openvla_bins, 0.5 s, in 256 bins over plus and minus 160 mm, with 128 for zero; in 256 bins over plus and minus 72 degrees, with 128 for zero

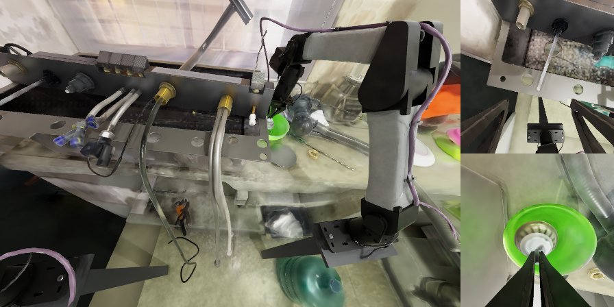R 165 -158 598, -21 60 77, 98 7 21, 6. L -498 -109 230, -11 18 98, 99 -8 12, 90. Camera 463, 6 -60 -80

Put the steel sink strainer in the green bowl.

129 135 134 127 129 128 0 128 128 128 128 128 128 255
